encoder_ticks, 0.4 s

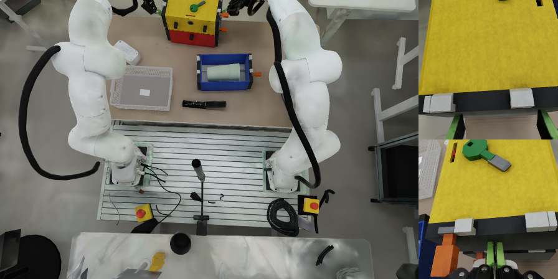R joints 28 33 -20 -81 63 104 -85, 665 -61 175, -10 77 -63, 96 -9 -26, 0. L joints -12 30 16 -79 -49 99 112, 688 230 172, -6 -65 -76, -100 9 0, 78. Camera -173 -29 1164, 22 1 -98, 4 -100 0
2371,2426,1823,1129,2762,3230,1078,0,1907,2394,2228,1146,1488,3174,3317,78

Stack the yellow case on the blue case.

2369,2426,1829,1125,2773,3235,1072,0,1911,2399,2220,1148,1477,3173,3323,77
